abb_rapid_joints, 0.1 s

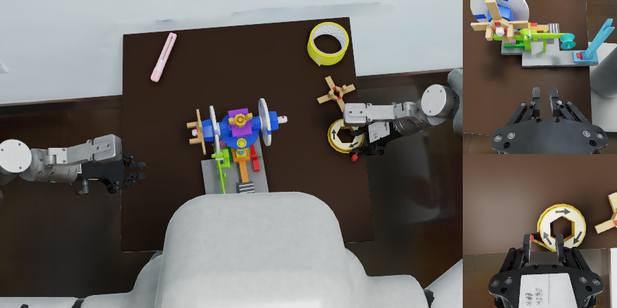R joints 58 54 -100 -67 28 -5 46, 389 -270 81, 2 47 -88, 100 -3 1, 32. L joints -13 69 47 -95 -30 -7 -52, 305 199 191, 9 -78 -61, -99 -12 1, 13. Camera 10 23 1291, 28 -1 -96, -3 -100 0
T_ROB_R: MoveAbsJ [58.0,54.3,-100.3,-67.1,27.7,-5.5,45.7], vmax, fine, tool0;
T_ROB_R: g_MoveTo 32.1;
T_ROB_L: MoveAbsJ [-12.7,69.2,46.8,-95.3,-30.2,-7.1,-52.3], vmax, fine, tool0;
T_ROB_L: g_MoveTo 13.2;

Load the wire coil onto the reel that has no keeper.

T_ROB_R: MoveAbsJ [58.6,53.3,-100.9,-67.0,26.1,-3.3,45.4], vmax, fine, tool0;
T_ROB_R: g_MoveTo 32.8;
T_ROB_L: MoveAbsJ [-12.8,69.3,46.7,-95.2,-30.2,-7.0,-52.3], vmax, fine, tool0;
